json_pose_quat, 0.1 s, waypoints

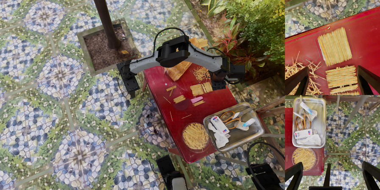R 276 -353 308, 44 0 -90, 1 -100 1, 98. L 469 61 46, 33 -7 -94, -29 -96 -3, 78. Camera -49 -45 876, 10 23 -97, 92 -39 0
{"right": {"position": [0.276, -0.353, 0.308], "rotation": [0.002, 0.974, 0.007, 0.225], "gripper": 0.098}, "left": {"position": [0.469, 0.061, 0.046], "rotation": [0.010, 0.974, -0.145, 0.171], "gripper": 0.078}}

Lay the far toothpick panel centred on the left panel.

{"left": {"position": [0.499, 0.046, 0.059], "rotation": [0.003, 0.968, -0.012, 0.250], "gripper": 0.079}}
